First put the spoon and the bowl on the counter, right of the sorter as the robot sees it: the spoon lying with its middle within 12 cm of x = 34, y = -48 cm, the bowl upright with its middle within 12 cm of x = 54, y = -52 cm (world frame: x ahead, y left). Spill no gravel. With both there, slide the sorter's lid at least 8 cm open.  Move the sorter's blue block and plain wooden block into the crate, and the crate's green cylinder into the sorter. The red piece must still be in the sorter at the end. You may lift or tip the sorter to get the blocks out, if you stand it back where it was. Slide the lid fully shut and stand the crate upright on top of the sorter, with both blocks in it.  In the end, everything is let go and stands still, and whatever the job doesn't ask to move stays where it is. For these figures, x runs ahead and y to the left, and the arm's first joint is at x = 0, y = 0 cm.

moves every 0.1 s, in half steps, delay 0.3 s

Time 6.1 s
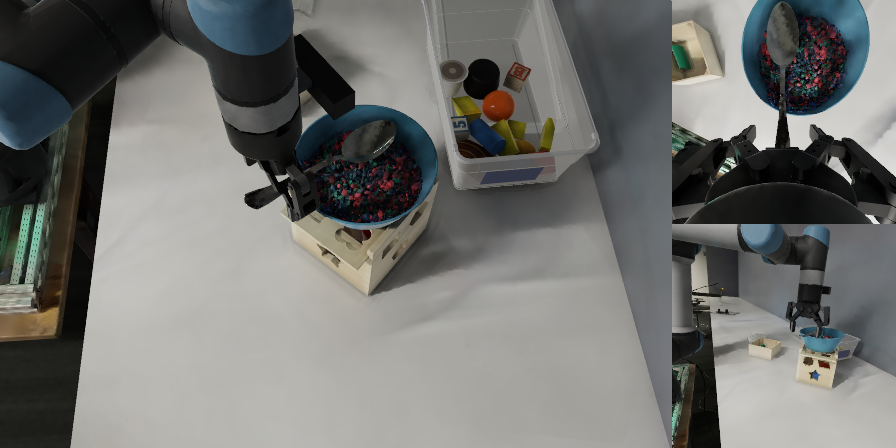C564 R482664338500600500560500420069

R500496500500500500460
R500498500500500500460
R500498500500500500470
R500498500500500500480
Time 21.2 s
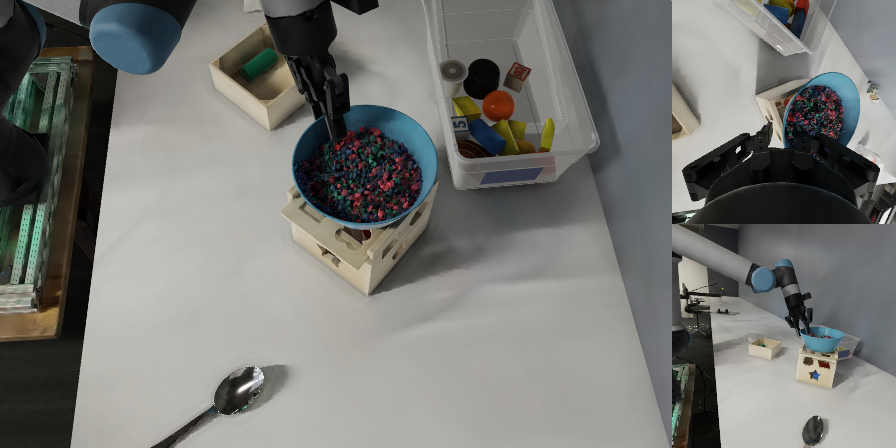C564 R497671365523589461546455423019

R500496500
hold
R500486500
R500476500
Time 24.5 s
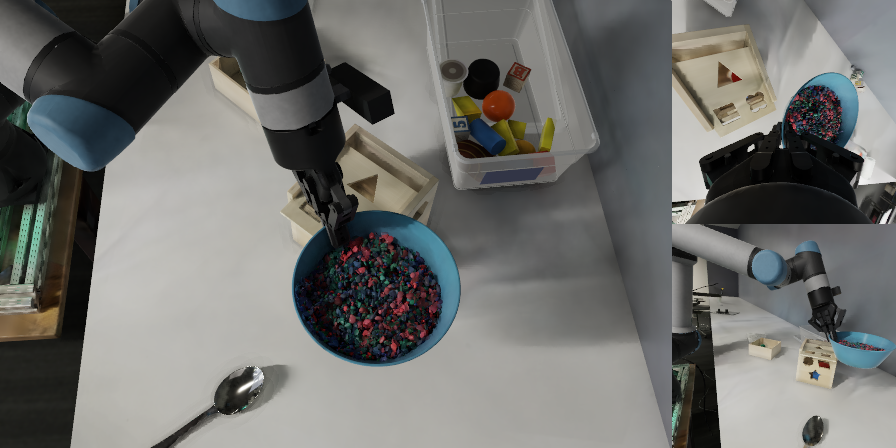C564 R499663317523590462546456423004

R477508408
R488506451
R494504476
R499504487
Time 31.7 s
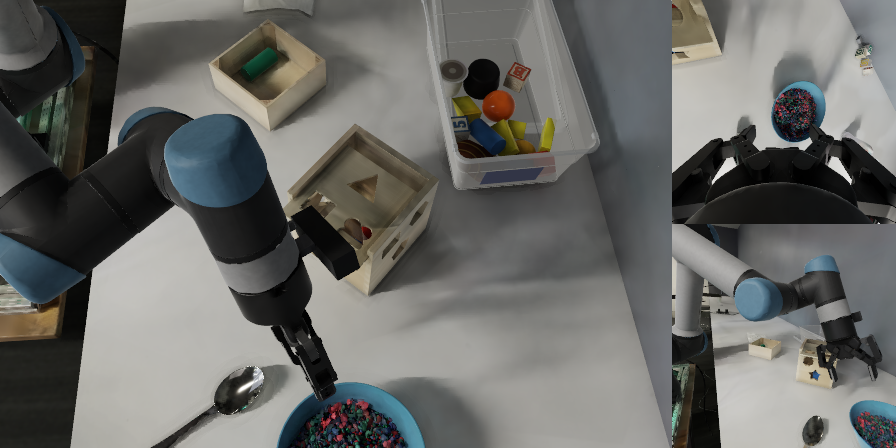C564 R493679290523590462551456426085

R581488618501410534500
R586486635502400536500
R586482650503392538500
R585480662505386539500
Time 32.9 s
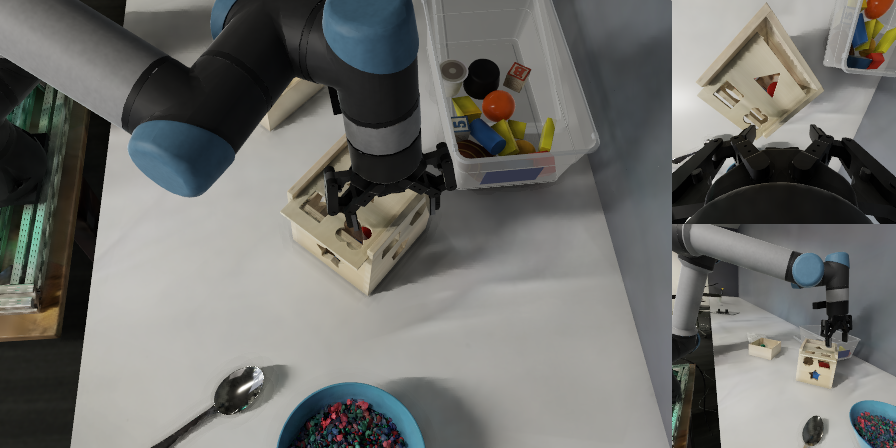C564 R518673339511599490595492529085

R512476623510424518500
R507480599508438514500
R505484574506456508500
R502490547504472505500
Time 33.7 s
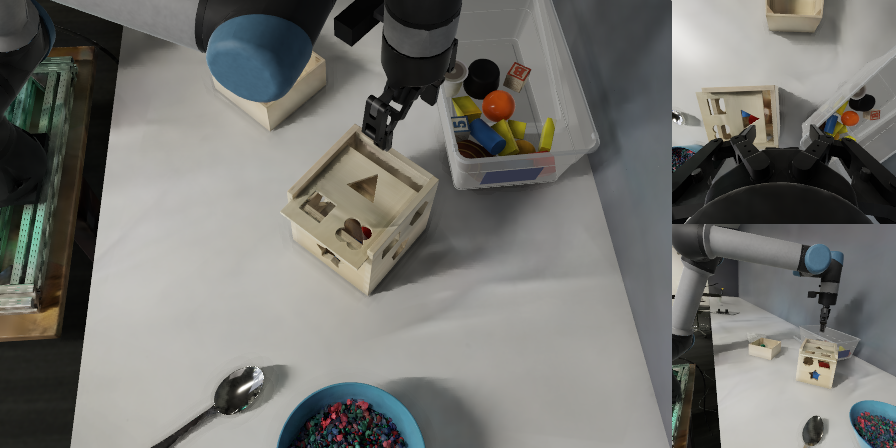C564 R521669366501600500564500576085

R502498504
hold
hold
hold
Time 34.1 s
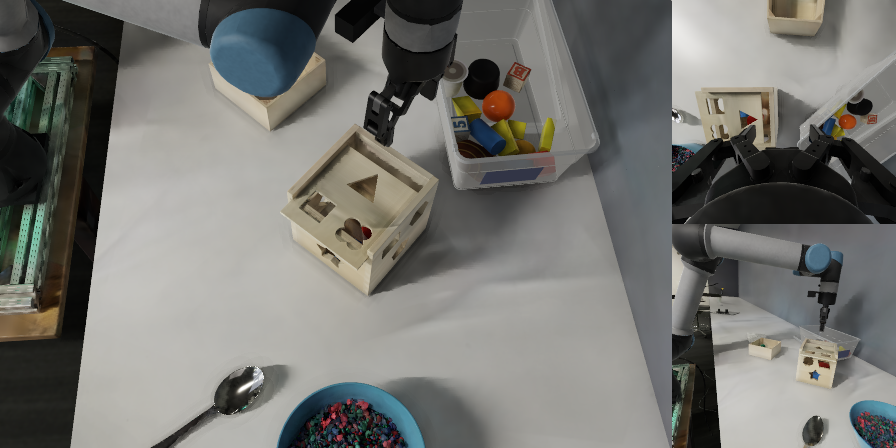C564 R521668366500600500563500577085

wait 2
R502512499
R503522501
R505534502
R506542504
R506548504
R506550504
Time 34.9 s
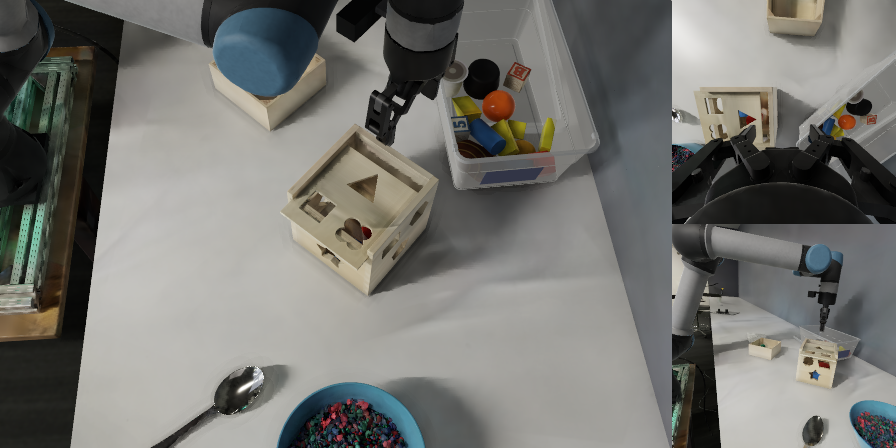C564 R522669367500600500563500578085

R506550504
R506550504
R507550506
R508550508
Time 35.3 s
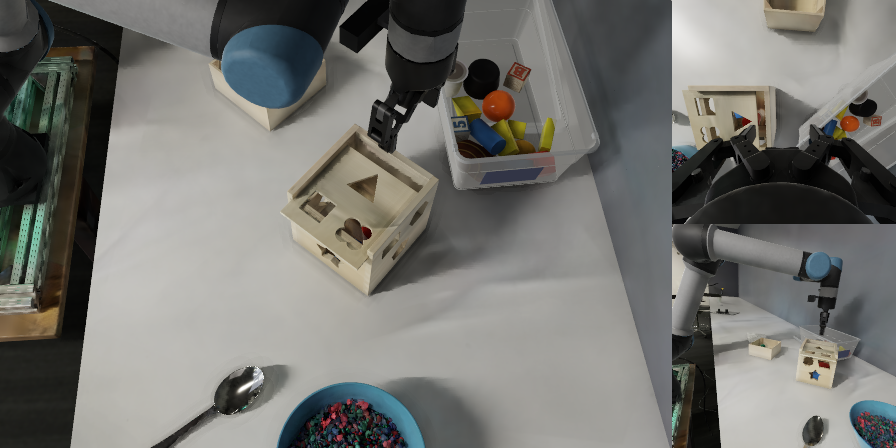C564 R523675367500600500563500578085

R506546508
R506544508
R503540507
R502536504
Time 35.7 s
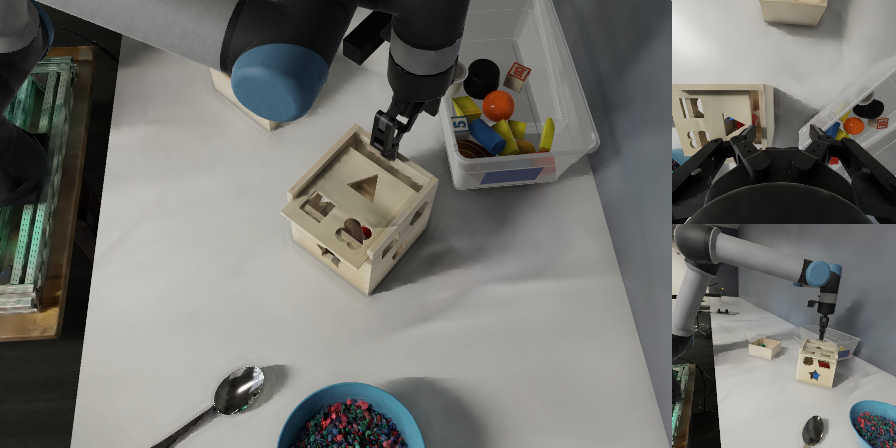C564 R524680368500600500563500578085

R498532501
R497526497
R489514489508500494500
R484504483516500487500
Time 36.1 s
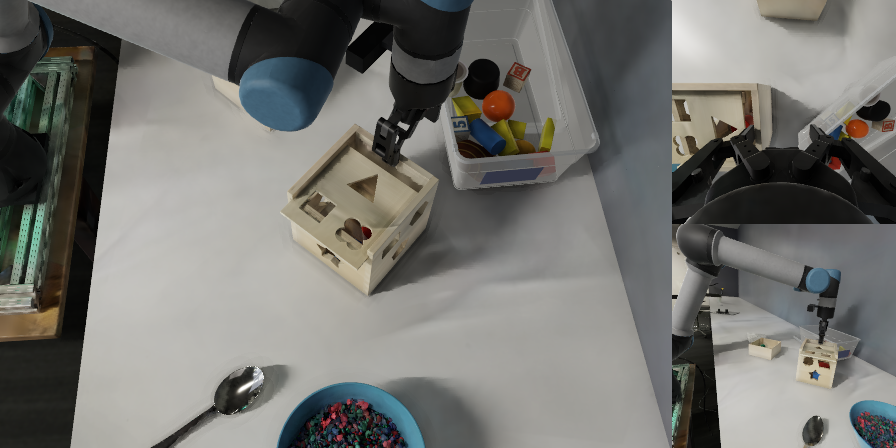C564 R524684369500600500563500578085

R479494476525500481500
R475484471529500477500
R474480470530500474500
R472478468529502475500
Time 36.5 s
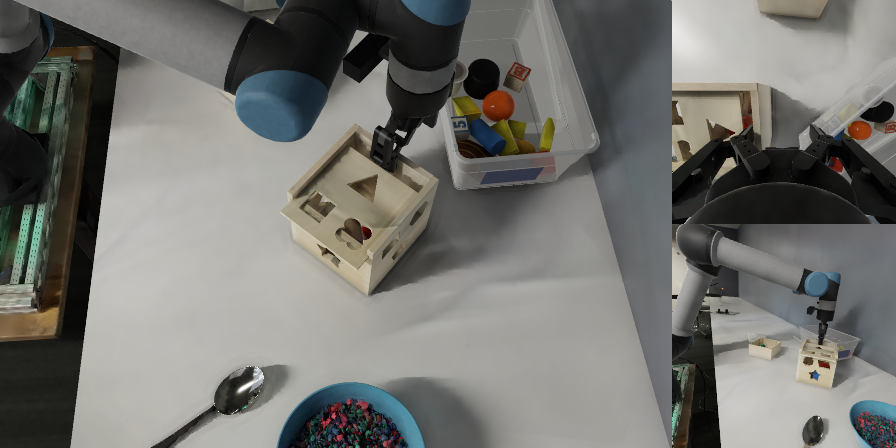C564 R523686367503600504563495578085

R471480467526502478500
R470482465522502480500
R469486463517500484500
R469488461512500488500
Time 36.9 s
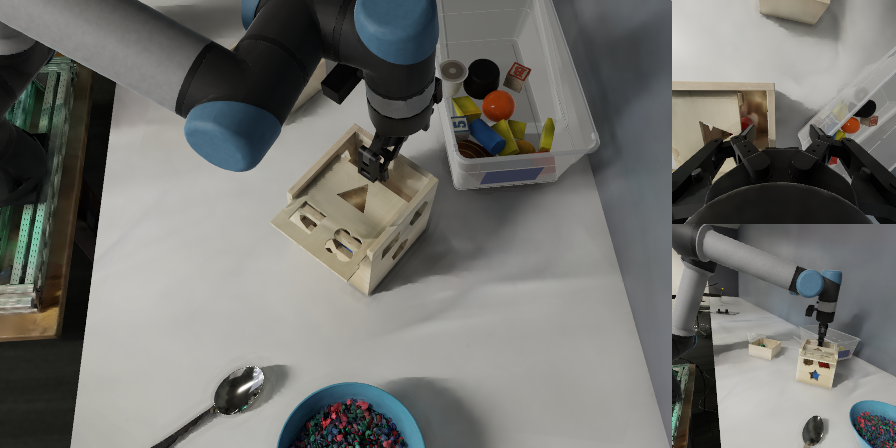C564 R520684364513598516561479576085

R467492462508500492500
R467494462505500496500
R467496462
R467496462
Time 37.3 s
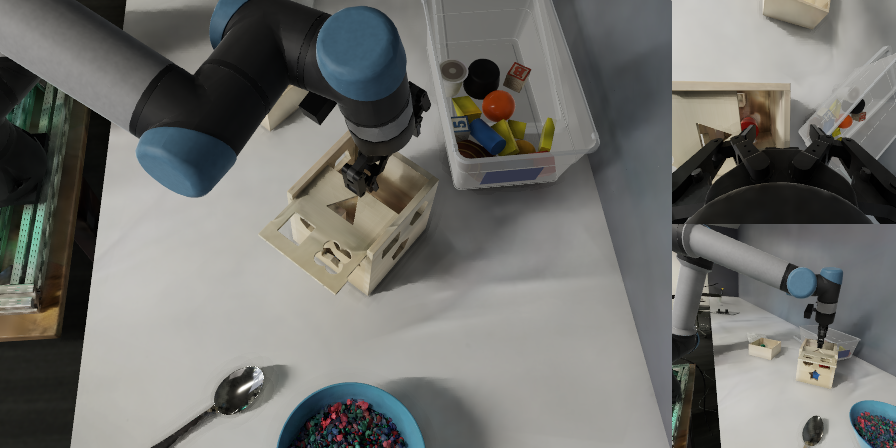C564 R517683360518596523560471574085

R466496460
R466498460
R472498470
R477498475
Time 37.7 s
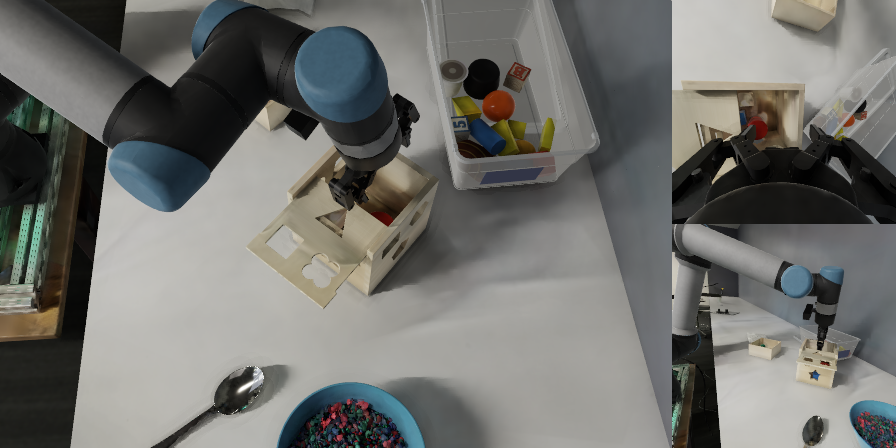C564 R514682355519595524560469574085

R482498482
R486498486
R489498489
R494492496
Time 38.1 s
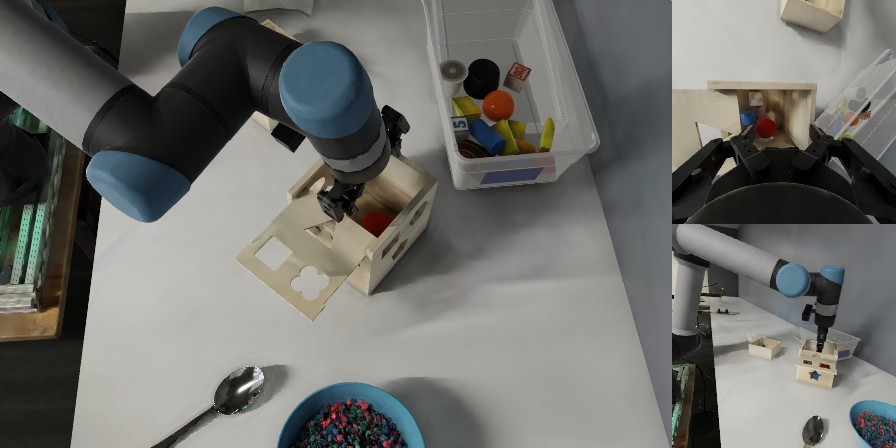C564 R511682352519595524560469574085

R496488500
R499478503
R502470504
R504462505
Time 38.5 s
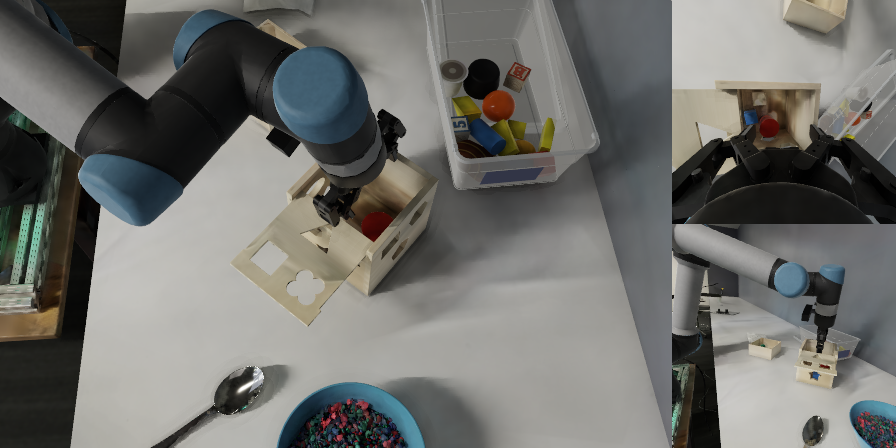C564 R510682351519595524560469574085

R505456507
R506454508
R506452508
R505452507
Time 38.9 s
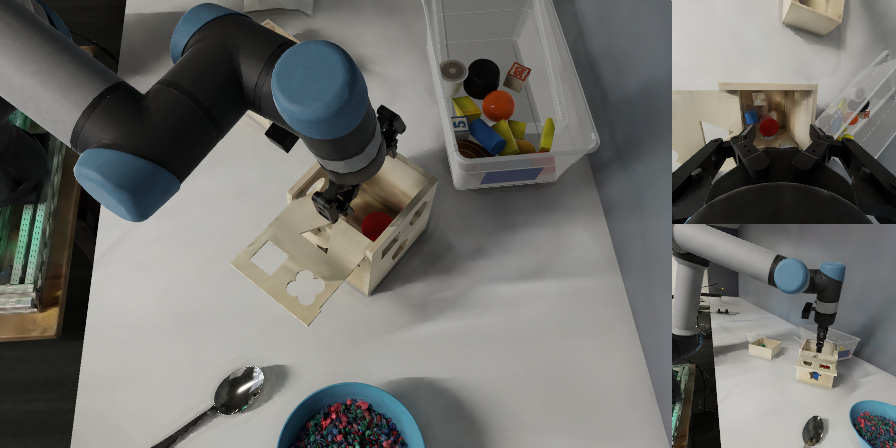C564 R510679351519595524560469574085

R505452507
R504462505
R502472506
R502482504
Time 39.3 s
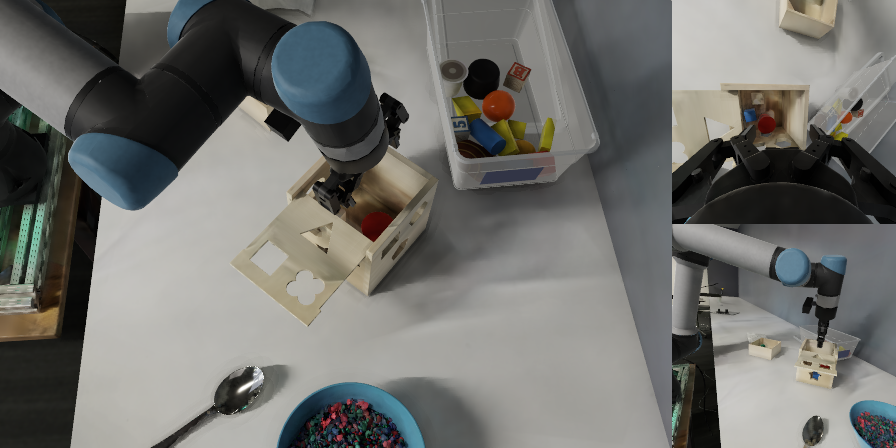C564 R510674352519595524560469574085

R502488504
R502490504
R502492504
R501494502
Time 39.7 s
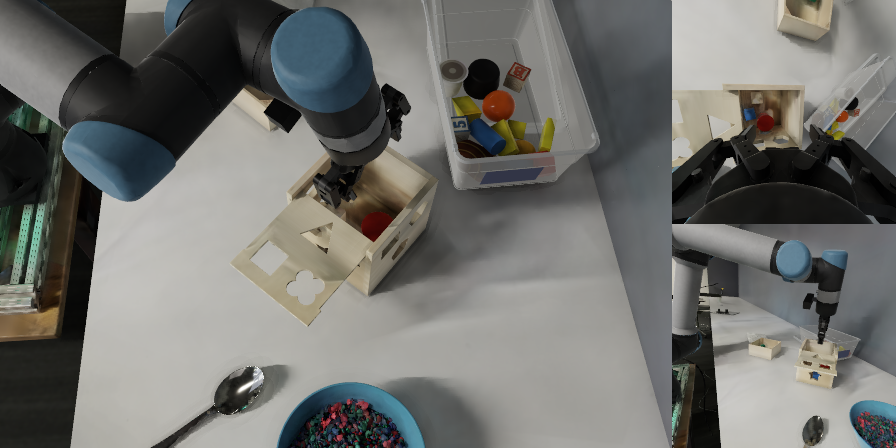C564 R510672352519595524560469574085

R501496502
hold
hold
hold
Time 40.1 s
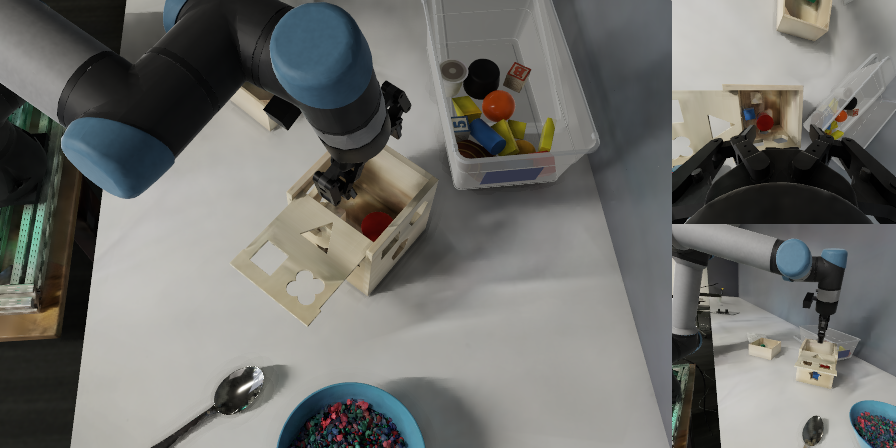C564 R511671352519595524560469574085

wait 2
R497500499503504501500
R489500500510514502500
R478500500519528505500
R462500503532546508500
R450500504545564514500
R437496505558580519500
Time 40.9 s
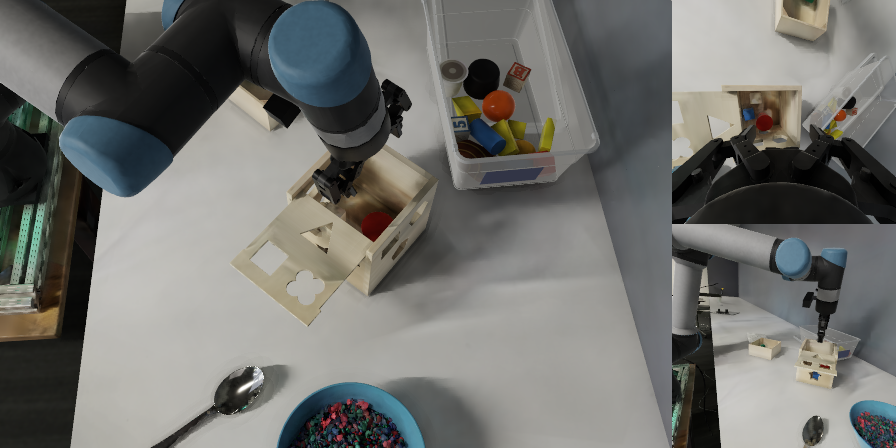C564 R510671352520595525562468571085

R431490507568594524500
R429484506579602528500
R429476506585608532500
R432470504588610535500
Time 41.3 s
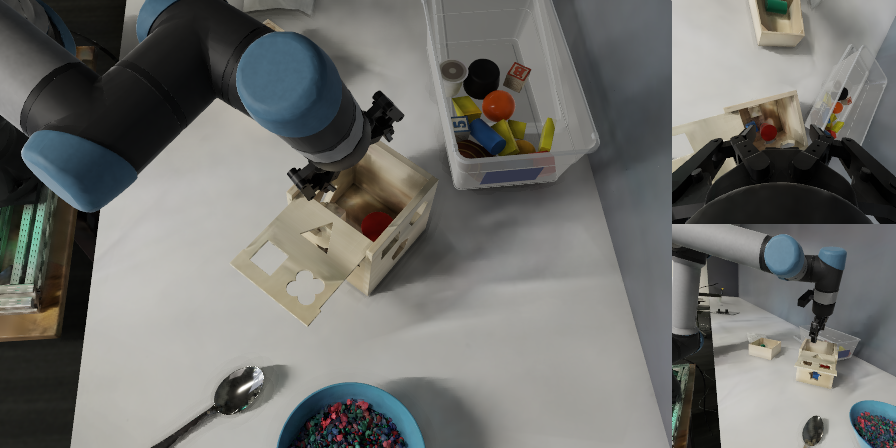C564 R504670353523590537580461545085

R439466499591608536500
R446462496588602535500
R454462493585594532500
R461464490577580529500
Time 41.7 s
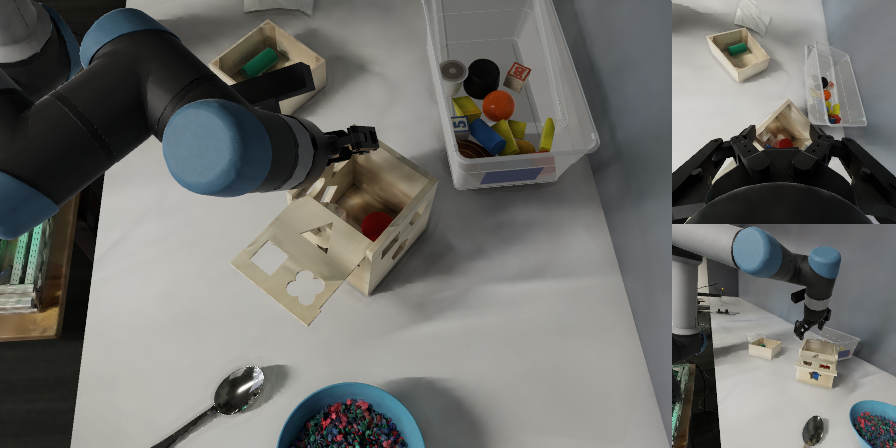C564 R496667354533577554593466491085

R469470489565566525500
R476478490549548519500
R484486494531532513500
R490494496518518508500
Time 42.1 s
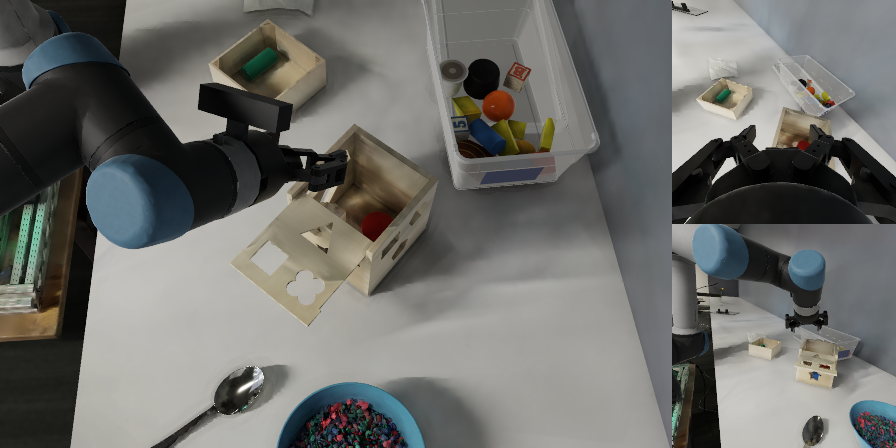C564 R491662353547562563585488449085

R495498498510510504500
R496502500505504502500
hold
hold
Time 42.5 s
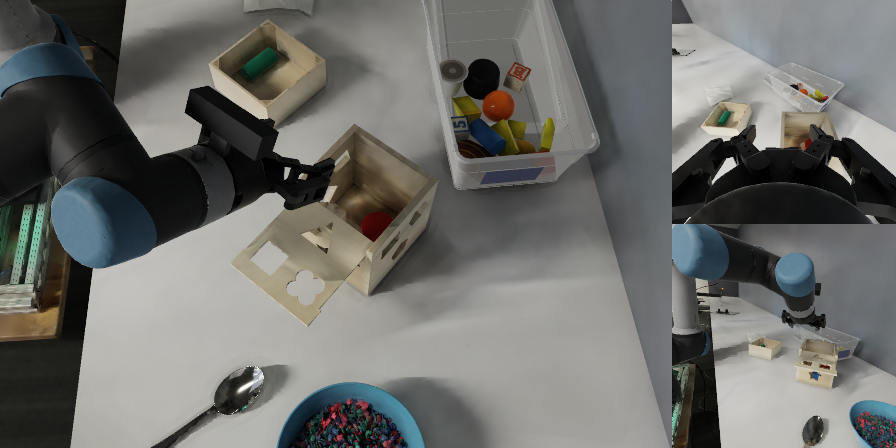C564 R489660352552557564578499437085

hold
hold
hold
hold
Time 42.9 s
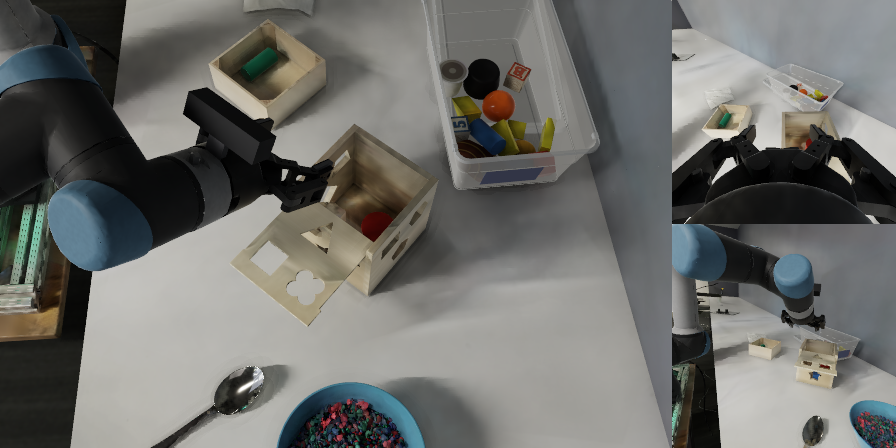C564 R489660352552556564577500437085

hold
R505514502
R516548508
R528592521
R536628535
R538644545
R532628545
R522592536
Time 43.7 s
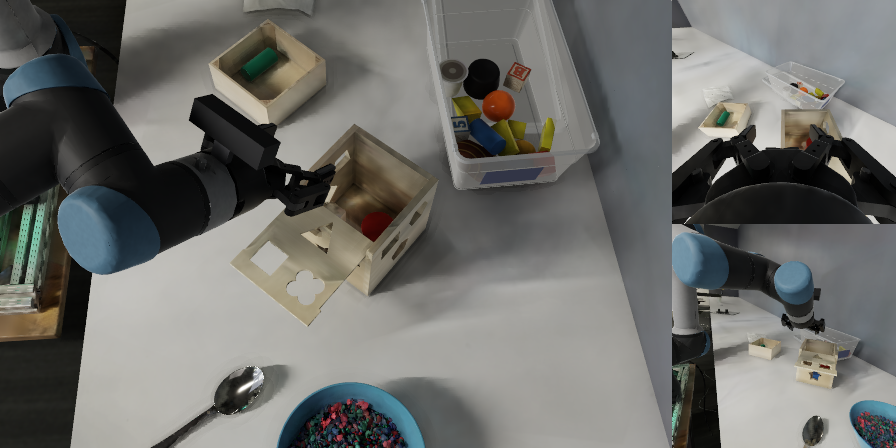C564 R491667353552556564577500437085

R513558525
R506532515
R503516507
R502508506
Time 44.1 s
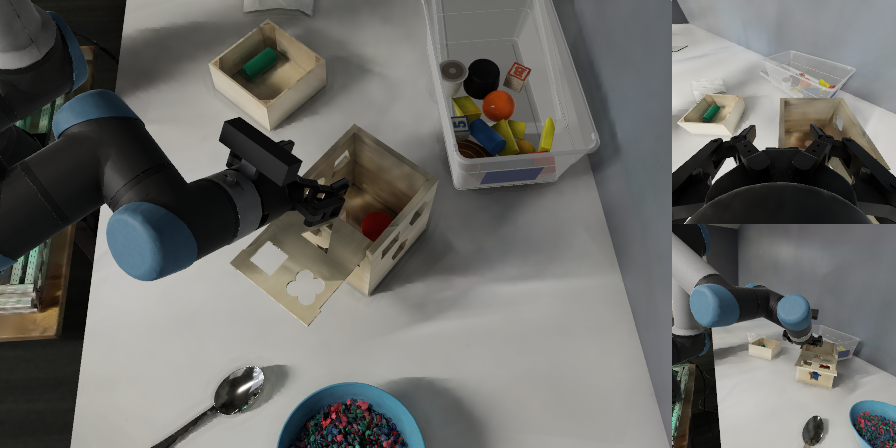C564 R494681358552556564577500437085

R502504504
hold
hold
hold
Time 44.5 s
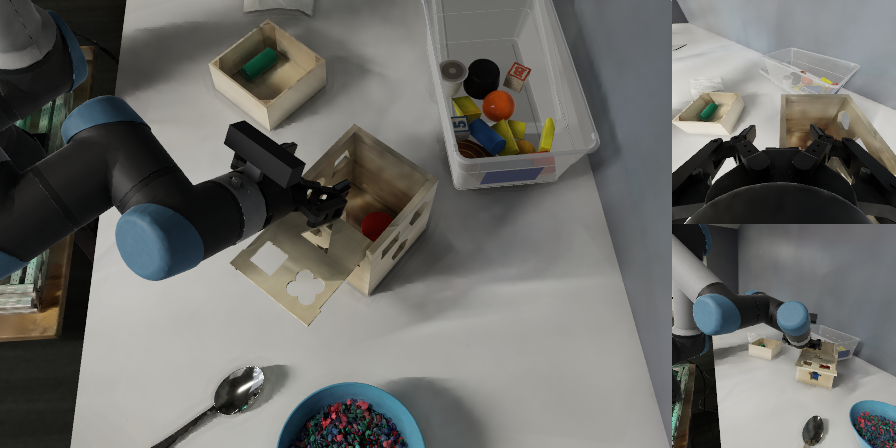C564 R495683359552556564577500437085

hold
R499498498500500500460
R501498497500500500460
R501498497500500500460
R501496497
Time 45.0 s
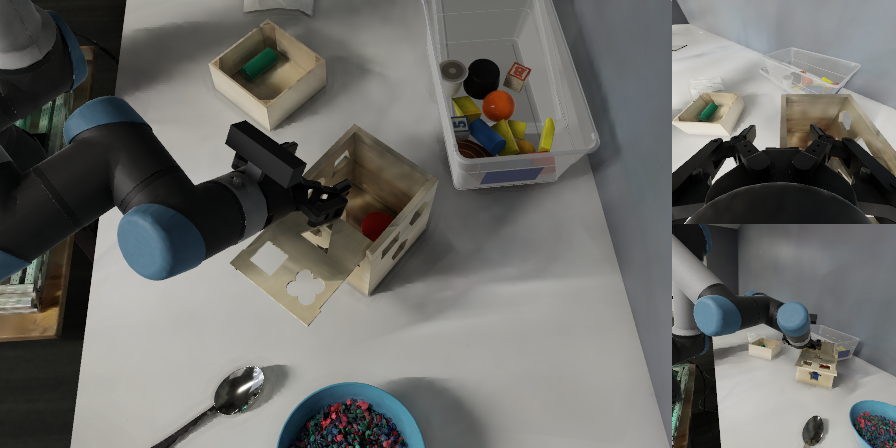C564 R495683359552556564577500437085

R501496497499500498460
R501498497499500498460
R499498498499500498460
R499498498500500500460
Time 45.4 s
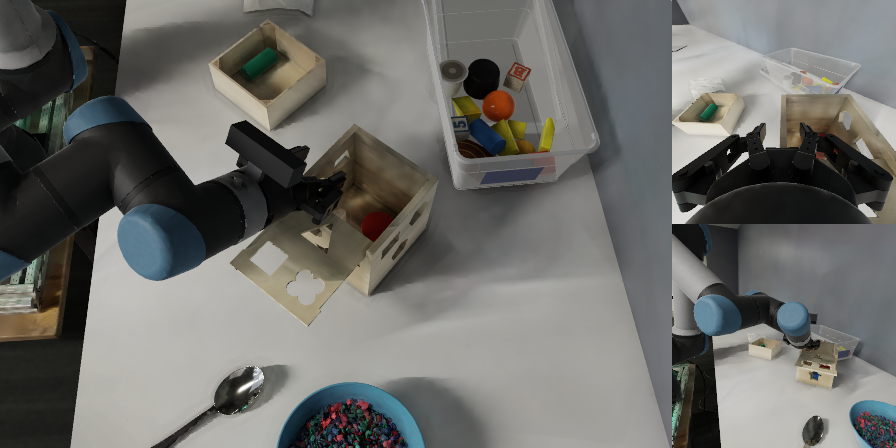C564 R495683359552556564578501437045

R500498500500500500470
R500498500500500500485
R500498500500500500490
R500498500498500501490
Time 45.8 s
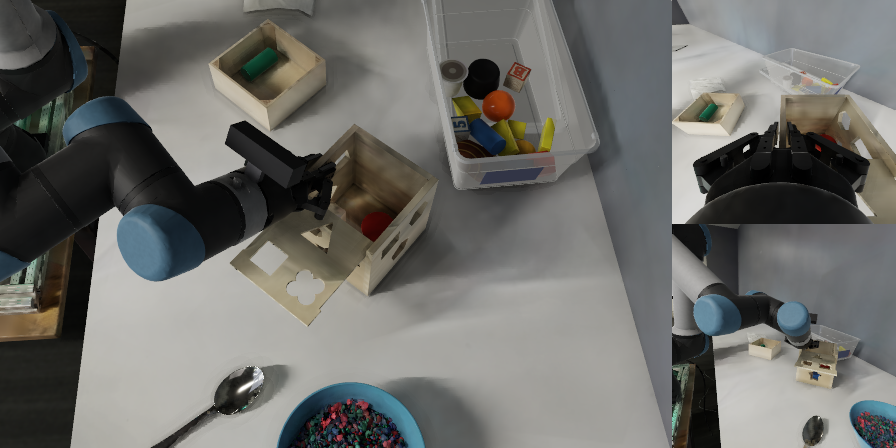C564 R495683359552556564578500437010

R500498500498500501490
hold
R494488500495496504490
R487478501492494506490
R486474502490492508490
R477472501483488511490
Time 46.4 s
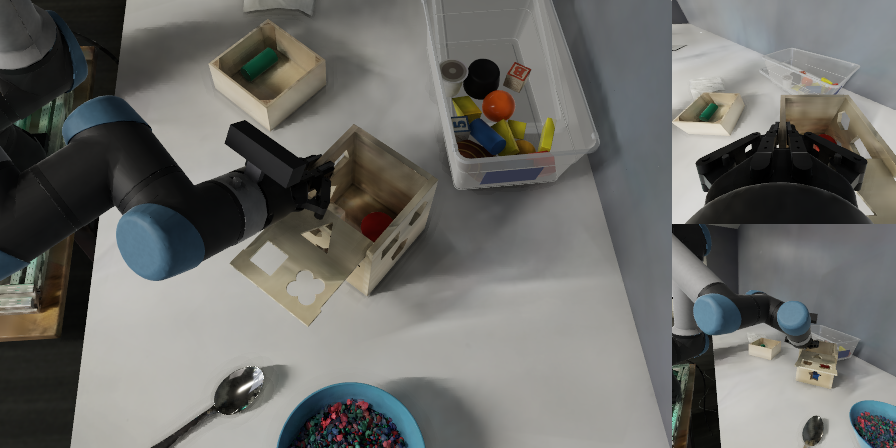C564 R495683359552556564578500437010

R470472502478486516490
R470476500476486516490
R463478500473484518490
R461480499471482519490
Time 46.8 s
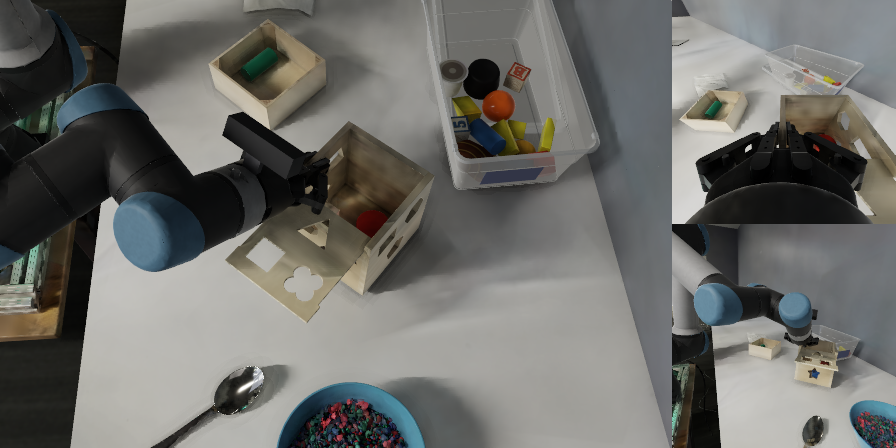C564 R492680359547562563580500440010

R461482501471482519490
R459484500468480518490
R456486499466480518490
R461488499468480518490
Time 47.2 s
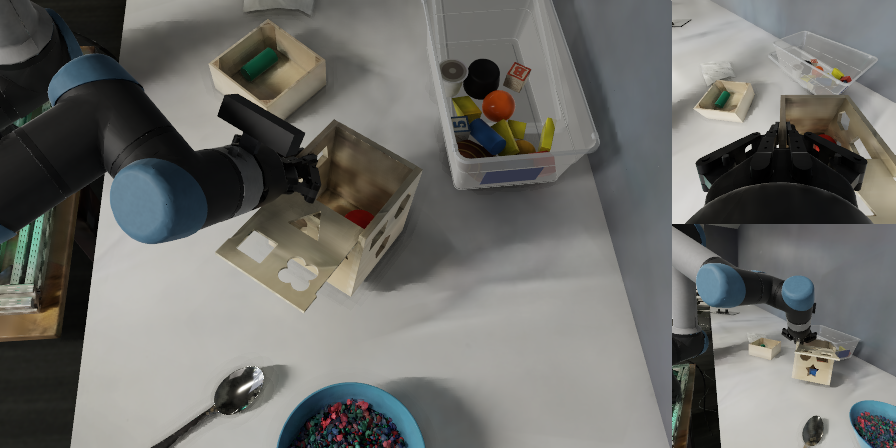C564 R488678358538572558584500445010

R458490498466480518490
R456492499464478517490
R458494498466480516490
R456496499463480515490
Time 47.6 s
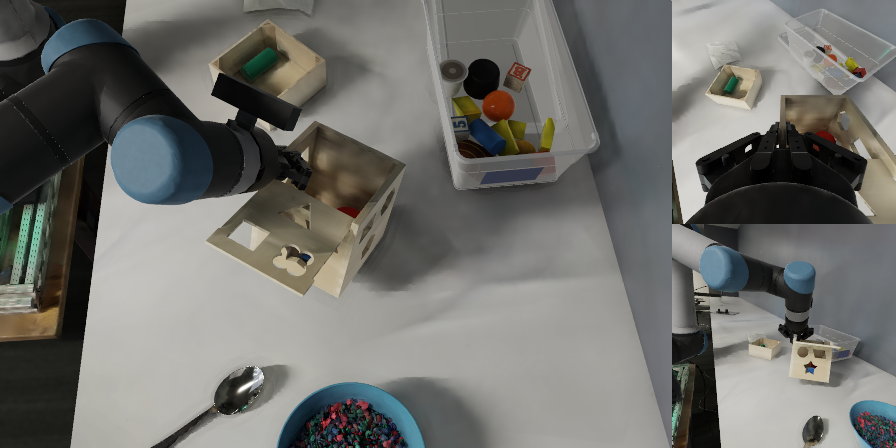C564 R483676358527582550588500452010

R456498499461478516490
R458500498465480515490
R458504498462480513490
R455508497462480513490
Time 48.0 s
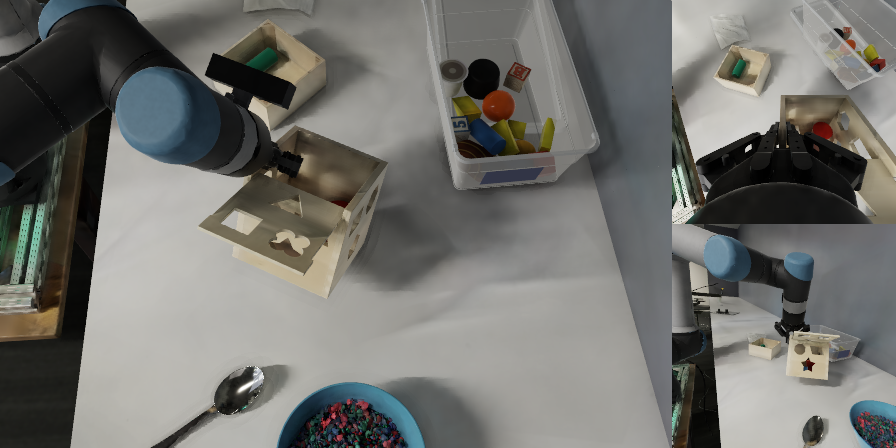C564 R477676358517590540591500459010

R458508498464480513490
R456512499463480511490
R456514499462480512490
R461514499465480510490
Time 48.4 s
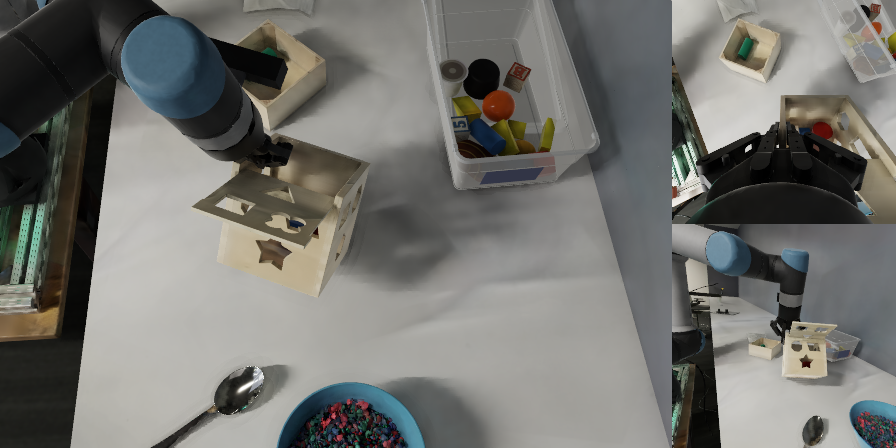C564 R472676357509596526594500467010

R459518500464480508490
R458520498463480509490
R462518498466482508490
R462522498466482506490
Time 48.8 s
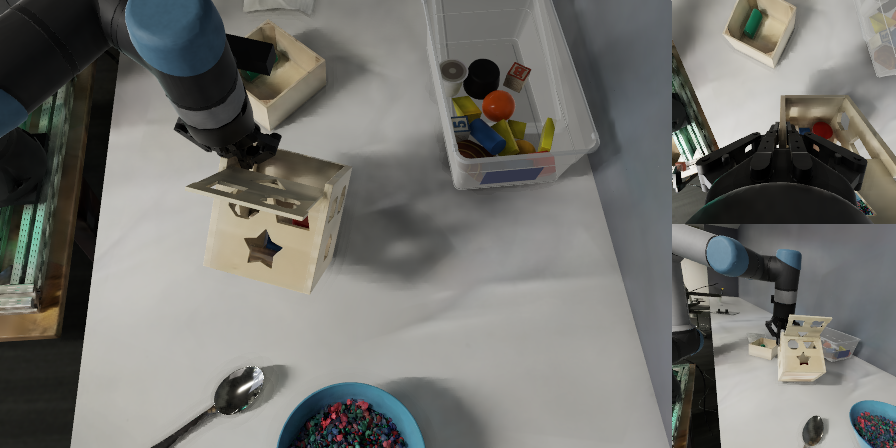C564 R467678357503599512597500475010

R461522499466482506490
R464522497467482505490
R462524498466482506490
R462526498466482506490
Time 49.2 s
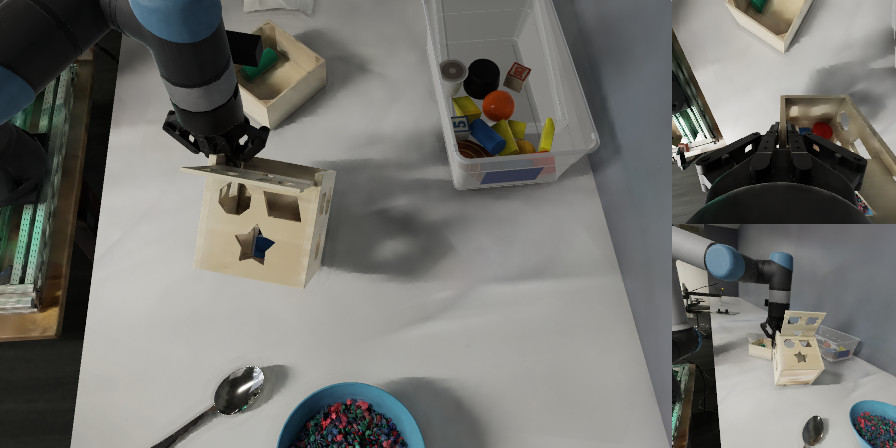C564 R462680357500600497598500482010

R465526499469484504490
R465528499468484502490
R465528499468484502490
R467526499470484502490
